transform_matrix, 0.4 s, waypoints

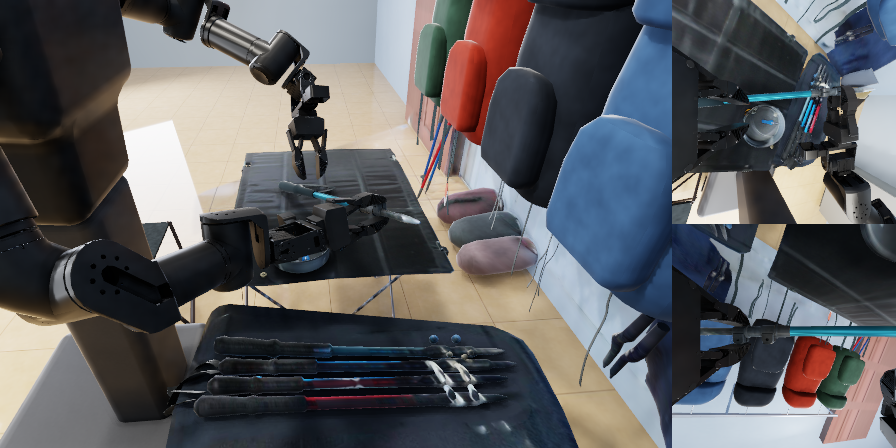R 534 29 196, 90 44 -1, -14 30 94, 29. L 397 250 168, 5 -61 -79, -95 -27 15, 34. Camera 384 -659 627, 7 83 -56, 100 -8 0
right matrix: -0.419 -0.142 0.897 0.534 0.846 0.299 0.442 0.029 -0.331 0.944 -0.005 0.196; gripper: 0.029
left matrix: 0.299 -0.953 0.050 0.397 -0.745 -0.266 -0.611 0.250 0.596 0.146 -0.790 0.168; gripper: 0.034

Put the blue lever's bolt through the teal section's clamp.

right matrix: -0.468 -0.156 0.870 0.573 0.820 0.291 0.493 -0.019 -0.330 0.944 -0.008 0.200; gripper: 0.000
left matrix: 0.234 -0.972 0.025 0.387 -0.860 -0.219 -0.462 0.215 0.454 0.087 -0.887 0.164
